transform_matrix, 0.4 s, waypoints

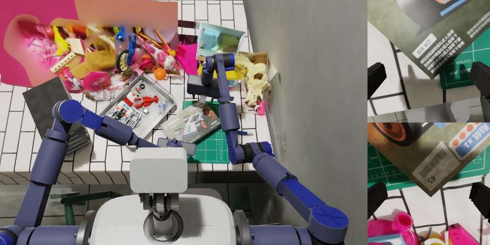R 577 -137 67, -9 2 -100, 19 98 0, 77. L 349 -26 70, 20 -4 -98, -18 -98 1, 76. Camera 78 -44 1317, 29 0 -96, 0 -100 0
right matrix: -0.977 0.191 -0.092 0.577 0.190 0.982 0.018 -0.137 0.093 0.001 -0.996 0.067; gripper: 0.077
left matrix: 0.964 -0.180 0.198 0.349 -0.175 -0.984 -0.042 -0.026 0.203 0.006 -0.979 0.070; gripper: 0.076

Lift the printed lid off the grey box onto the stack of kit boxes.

right matrix: -0.981 0.176 -0.087 0.583 0.176 0.984 0.006 -0.139 0.087 -0.009 -0.996 0.048; gripper: 0.075
left matrix: 0.966 -0.164 0.197 0.345 -0.160 -0.986 -0.037 -0.026 0.201 0.005 -0.980 0.049; gripper: 0.075
